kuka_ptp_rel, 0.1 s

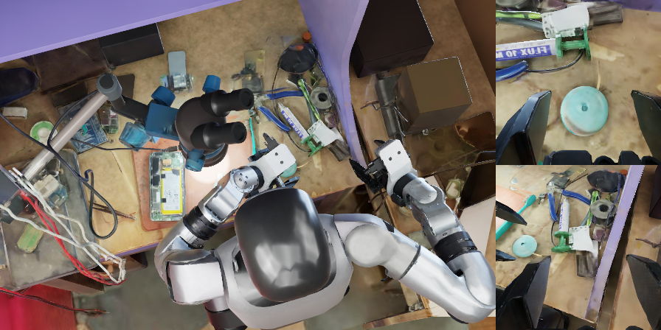R joints 62 -52 -33 -44 55 11 16, 164 -232 139, 79 29 -54, 34 -94 -1, 59. L joints -29 16 -49 -22 -8 60 -22, 207 -93 42, 22 -73 -64, -97 -24 -5, 63. Camera -104 81 1288, 26 -7 -96, -27 -96 0

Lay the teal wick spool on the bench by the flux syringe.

R: GRIP(60.6)
L: PTP_REL {A1 -0.33, A2 -0.29, A3 0.36, A4 -1.16, A5 -0.21, A6 1.55, A7 -0.04}
L: GRIP(63.4)
